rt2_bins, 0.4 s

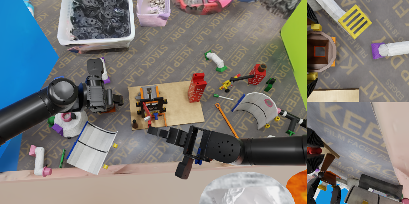R 417 6 35, 39 77 -50, -8 57 82, 12. L 518 183 47, 26 3 -97, 13 -99 0, 89. Camera 146 3 873, 42 0 -91, 0 -100 0

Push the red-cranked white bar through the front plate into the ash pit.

0 126 128 129 137 128 127 255 128 128 128 128 128 128 125
